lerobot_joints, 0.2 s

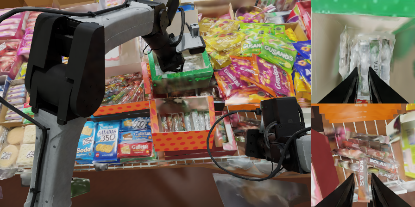R joints 15 103 34 3 6 12, 312 -175 -18, 40 1 -91, 4 -100 1, 32. L joints -14 137 110 -47 15 50, 497 72 45, 19 -32 -93, -91 -41 -4, 21. Camera 59 1 592, 47 18 -86, 20 -98 -10
{"right_j1.pos": 14.9, "right_j2.pos": 103.2, "right_j3.pos": 33.7, "right_j4.pos": 2.9, "right_j5.pos": 5.6, "right_j6.pos": 11.5, "right_grip.pos": 33, "left_j1.pos": -13.9, "left_j2.pos": 137.5, "left_j3.pos": 109.7, "left_j4.pos": -46.6, "left_j5.pos": 15.0, "left_j6.pos": 50.1, "left_grip.pos": 21}

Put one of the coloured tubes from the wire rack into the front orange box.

{"right_j1.pos": 14.9, "right_j2.pos": 103.2, "right_j3.pos": 33.7, "right_j4.pos": 2.9, "right_j5.pos": 5.6, "right_j6.pos": 11.5, "right_grip.pos": 32, "left_j1.pos": -13.9, "left_j2.pos": 137.8, "left_j3.pos": 108.4, "left_j4.pos": -46.4, "left_j5.pos": 14.1, "left_j6.pos": 49.5, "left_grip.pos": 20}
